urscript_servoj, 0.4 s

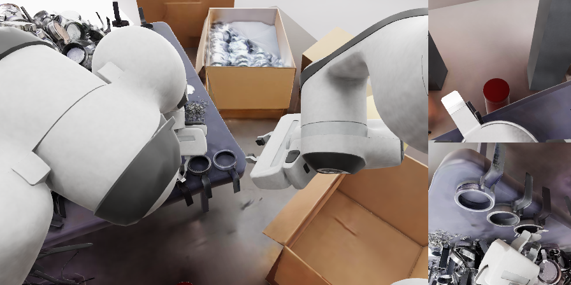R joints -52 -9 69 -153 111 135 84, 421 -116 185, 37 73 -57, -89 46 0, 44. L joints -55 48 41 -103 -40 94 -128, 453 102 55, -65 -4 -76, -3 100 -3, 56. Camera 32 -32 696, 62 2 -78, 2 -100 -1
servoj([-0.9067, -0.1525, 1.2014, -2.6765, 1.9317, 2.3519, 1.4590]) # right
rq_move(110) # right
servoj([-0.9557, 0.8460, 0.7148, -1.8033, -0.7040, 1.6360, -2.2399]) # left
rq_move(72) # left

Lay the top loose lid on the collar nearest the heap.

rq_move(108) # right
servoj([-0.9451, 0.8700, 0.6956, -1.7991, -0.7115, 1.6660, -2.2346]) # left
rq_move(88) # left
